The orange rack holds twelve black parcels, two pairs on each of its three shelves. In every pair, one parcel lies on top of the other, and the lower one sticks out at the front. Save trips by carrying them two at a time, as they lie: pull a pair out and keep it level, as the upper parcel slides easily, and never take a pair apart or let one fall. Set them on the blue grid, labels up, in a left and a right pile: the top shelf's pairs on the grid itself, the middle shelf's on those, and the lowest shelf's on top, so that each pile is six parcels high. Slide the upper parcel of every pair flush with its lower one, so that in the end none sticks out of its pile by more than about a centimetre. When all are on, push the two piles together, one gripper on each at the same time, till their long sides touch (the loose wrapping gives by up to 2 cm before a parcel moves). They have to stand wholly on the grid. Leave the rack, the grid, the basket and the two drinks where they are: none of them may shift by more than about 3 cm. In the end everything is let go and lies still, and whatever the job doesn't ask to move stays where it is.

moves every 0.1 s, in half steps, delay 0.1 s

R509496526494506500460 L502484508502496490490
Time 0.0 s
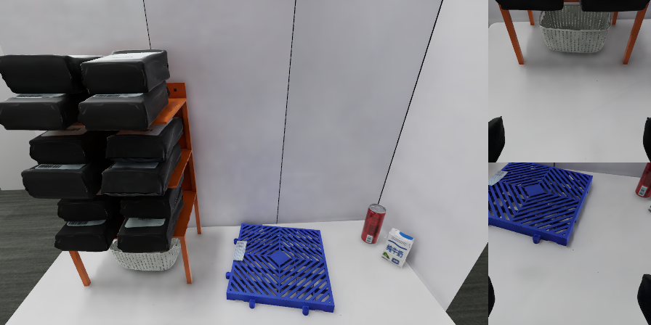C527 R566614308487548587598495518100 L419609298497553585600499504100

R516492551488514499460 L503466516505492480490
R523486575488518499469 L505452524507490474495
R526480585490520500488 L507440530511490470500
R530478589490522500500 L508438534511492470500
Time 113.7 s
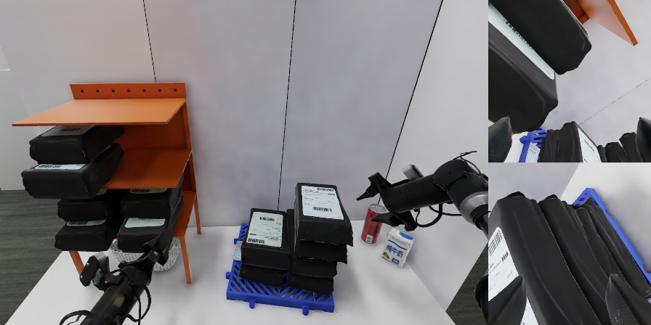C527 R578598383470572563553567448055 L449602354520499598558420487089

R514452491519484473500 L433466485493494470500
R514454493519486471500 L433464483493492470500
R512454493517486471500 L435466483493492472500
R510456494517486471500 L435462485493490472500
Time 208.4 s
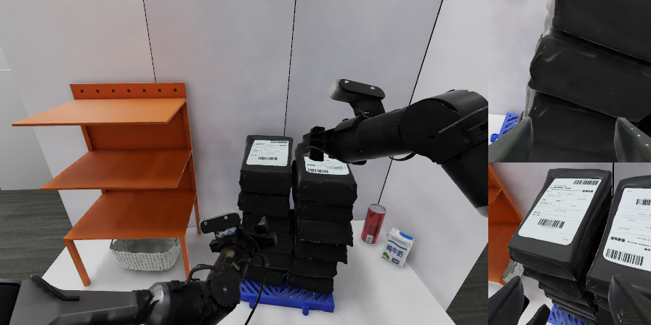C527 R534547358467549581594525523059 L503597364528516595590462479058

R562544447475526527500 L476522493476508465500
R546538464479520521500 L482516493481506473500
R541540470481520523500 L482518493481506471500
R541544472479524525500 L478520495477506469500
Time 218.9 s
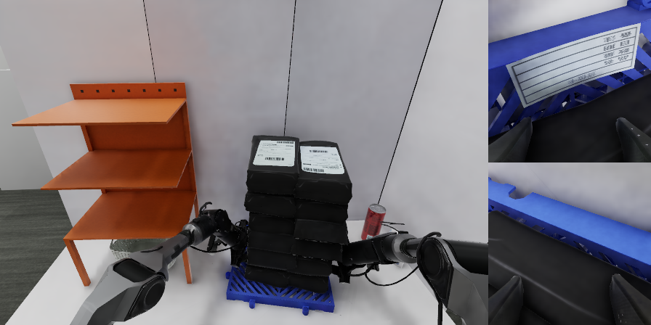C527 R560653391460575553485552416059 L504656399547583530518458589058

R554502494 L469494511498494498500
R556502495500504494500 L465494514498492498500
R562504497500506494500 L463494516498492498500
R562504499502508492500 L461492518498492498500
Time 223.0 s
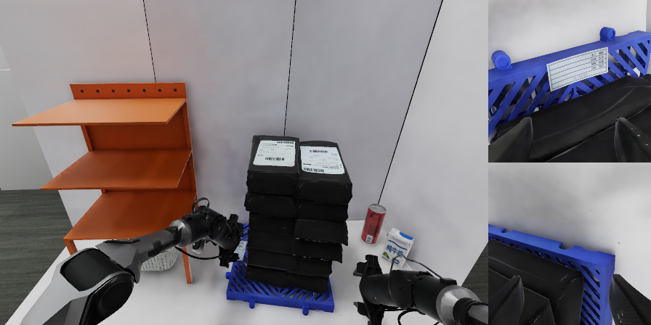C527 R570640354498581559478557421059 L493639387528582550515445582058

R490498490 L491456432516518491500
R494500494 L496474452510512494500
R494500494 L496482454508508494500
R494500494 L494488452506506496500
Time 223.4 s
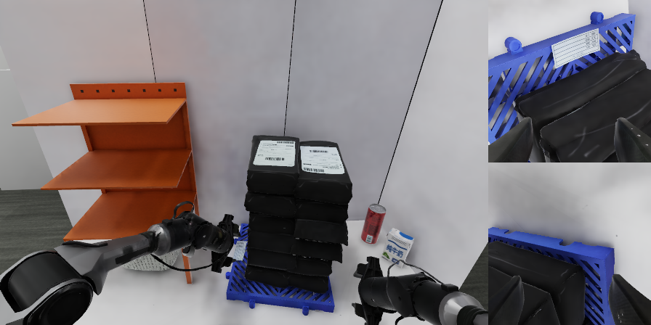C527 R569639353499580560474557422059 L491632379534577554519438576058

R494502494 L492492448504504496500
R496502496 L492492456504504496500
L492496464
L491502470
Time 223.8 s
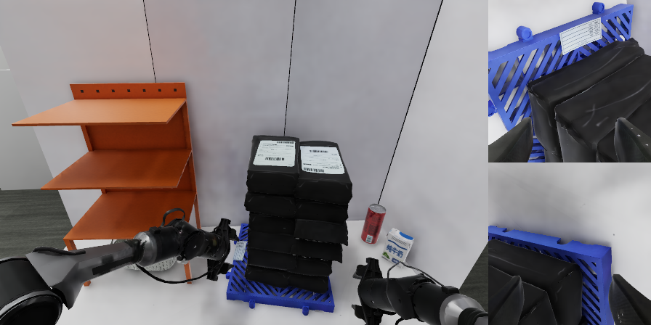C527 R569640353499580560475557422059 L490628371538574556518435573058

L491504474502502500500
L493506476
L493506480
L493504480502502502500
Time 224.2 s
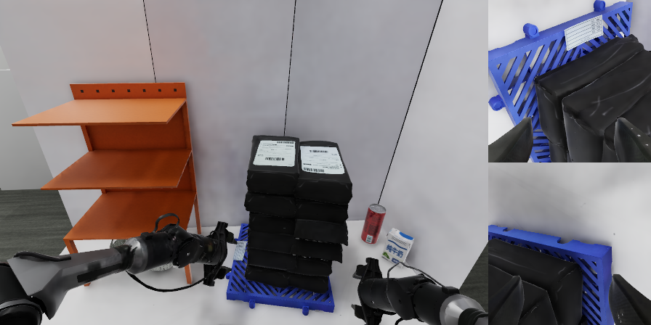C527 R569640353499580560475558422059 L490627368539573557519433572058

L493504480
L495506484
L496508490
L498510494
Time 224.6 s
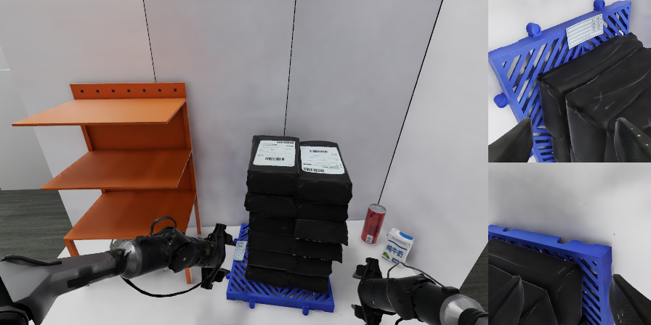C527 R569640353499580560475558422059 L489627366539572558519432571058

L498510494
L498510494
L498508496
L498504498
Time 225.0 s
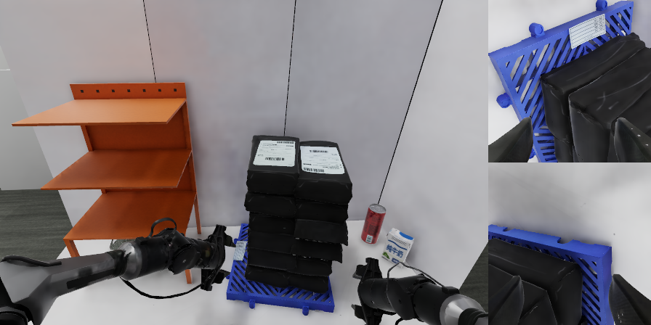C527 R569640353499580560475558422059 L489628365539572557520433572058

hold
hold
hold
hold
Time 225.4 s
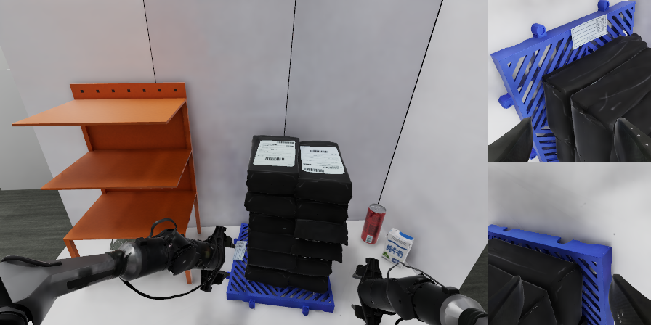C527 R569640353499580560475558422059 L489628365539573557520433572058

hold
hold
hold
hold
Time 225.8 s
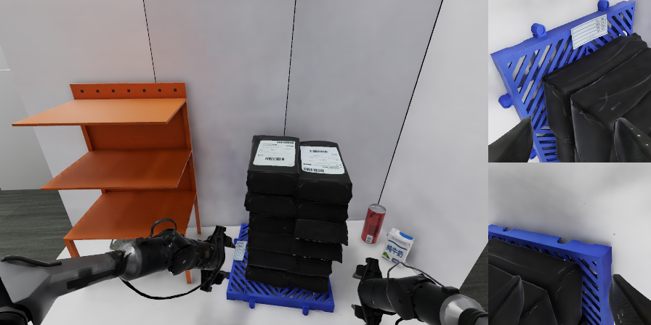C527 R569640353499580560475558422059 L489628365539572557520433572058

hold
hold
hold
hold
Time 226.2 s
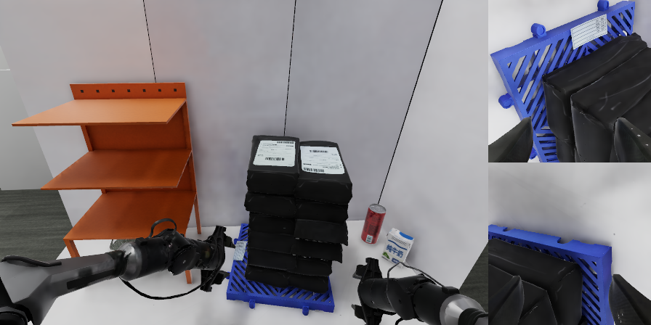C527 R569640353499580560475558422059 L489628365539572557520433572058

done
